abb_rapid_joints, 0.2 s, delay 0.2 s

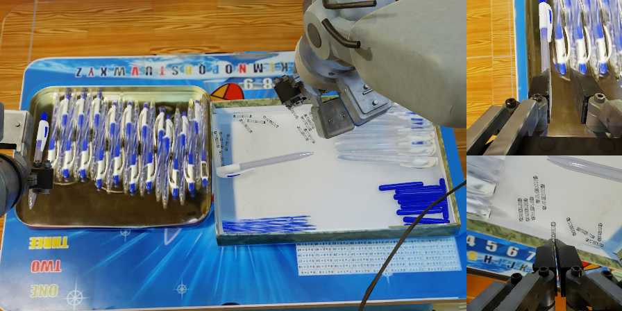R joints 40 78 -114 58 -47 38 1, 692 -104 44, 29 16 -94, -46 89 1, 3. L joints 6 -36 42 -100 -108 33 -51, 593 236 41, 57 -2 -82, -5 -100 -1, 19. Camera 88 -18 916, 51 0 -86, -1 -100 0
T_ROB_R: MoveAbsJ [40.0,78.2,-114.4,57.6,-46.8,37.7,1.1], vmax, fine, tool0;
T_ROB_R: g_MoveTo 3.3;
T_ROB_L: MoveAbsJ [6.4,-35.7,41.9,-99.8,-108.4,33.4,-51.1], vmax, fine, tool0;
T_ROB_L: g_MoveTo 19.0;

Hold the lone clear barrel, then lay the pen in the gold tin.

T_ROB_R: MoveAbsJ [47.4,72.5,-118.1,62.7,-63.1,35.8,17.9], vmax, fine, tool0;
T_ROB_R: g_MoveTo 0.0;
T_ROB_L: MoveAbsJ [-1.5,-38.0,48.3,-97.9,-105.5,40.9,-42.2], vmax, fine, tool0;
